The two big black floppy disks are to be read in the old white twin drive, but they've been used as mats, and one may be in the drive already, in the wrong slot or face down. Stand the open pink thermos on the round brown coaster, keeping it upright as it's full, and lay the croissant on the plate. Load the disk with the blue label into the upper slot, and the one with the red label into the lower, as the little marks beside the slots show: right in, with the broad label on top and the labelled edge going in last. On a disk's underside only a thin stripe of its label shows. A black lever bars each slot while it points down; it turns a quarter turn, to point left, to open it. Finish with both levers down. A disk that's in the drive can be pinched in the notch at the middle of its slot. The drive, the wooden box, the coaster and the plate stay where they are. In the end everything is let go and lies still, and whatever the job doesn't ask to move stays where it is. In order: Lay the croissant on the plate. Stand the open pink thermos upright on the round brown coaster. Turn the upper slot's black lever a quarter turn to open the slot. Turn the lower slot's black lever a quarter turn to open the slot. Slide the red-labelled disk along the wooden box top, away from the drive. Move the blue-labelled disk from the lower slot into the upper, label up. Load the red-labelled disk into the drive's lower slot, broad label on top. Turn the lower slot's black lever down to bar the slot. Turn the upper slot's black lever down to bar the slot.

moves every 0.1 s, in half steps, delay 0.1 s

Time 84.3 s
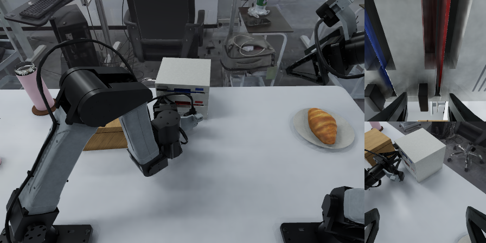C546 R564571364436555554566502576097 L485623392483501599497600498044

L503492500
L503492500
L503492500
L503492500
L501494499
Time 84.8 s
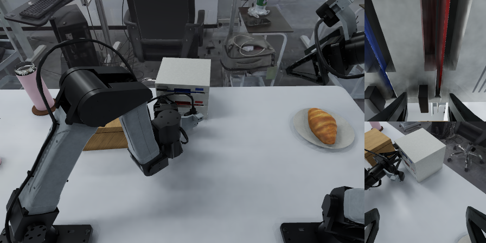C546 R564571364436555554566502576097 L485622392483501599497600498044

L501496499
hold
hold
hold
L500500500501500499460
